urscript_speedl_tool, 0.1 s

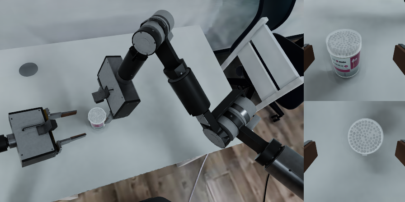R -52 613 257, -32 94 -14, -40 0 92, 74. L -131 653 217, 83 35 43, 46 0 -89, 74. Camera 761, 14 89 43, 99 -16 0

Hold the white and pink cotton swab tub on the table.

speedl(in_tool([-0.009, 0.014, 0.044, 0.00, 0.00, 0.00]), a=5) # right
rq_move(0) # right
speedl(in_tool([-0.060, -0.015, 0.059, 0.00, 0.00, 0.00]), a=5) # left
rq_move(0) # left
